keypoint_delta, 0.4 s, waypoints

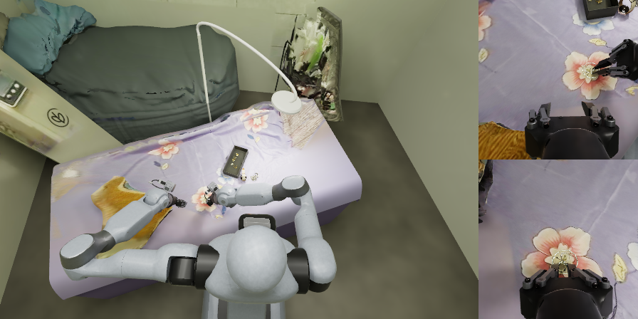R -179 1425 572, -42 86 29, 62 4 78, 16. L -307 1322 522, 17 93 34, 89 0 -45, 61. Camera 1439, 0 86 51, 100 -1 0

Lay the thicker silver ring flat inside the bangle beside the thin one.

R501500501505500503499500496 L500500500504500498496500502
